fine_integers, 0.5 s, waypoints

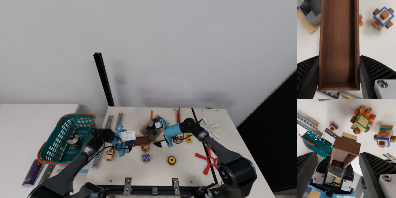R 275 -15 157, 9 74 -66, -83 -31 -46, 67. L 246 136 127, 27 -38 -88, -96 -16 -22, 52. Camera -87 36 853, 70 -2 -71, 1 -100 3
27499,-1460,15674,-20250,11515,4046,6711,24556,13565,12741,22043,-19555,7166,5212

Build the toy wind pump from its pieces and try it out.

26696,-864,14674,-18436,14165,6698,6840,24660,13564,12832,22062,-19554,7082,1072
